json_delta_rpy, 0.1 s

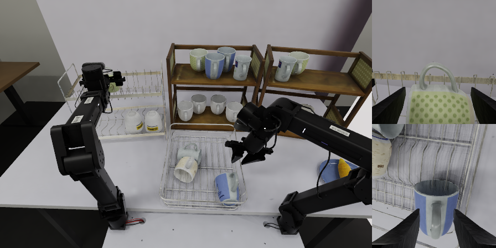R 130 -121 153, 5 32 -95, 9 -95 -31, 38. L 455 411 315, 97 20 -10, 20 -98 -2, 75. Camera -322 50 704, 76 2 -65, 2 -100 0

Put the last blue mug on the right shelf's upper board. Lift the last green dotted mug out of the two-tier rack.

{"right": {"position": {"x": -3.4, "y": -0.9, "z": 0.8}, "rotation": {"roll": -0.3, "pitch": 0.7, "yaw": 0.0}}}
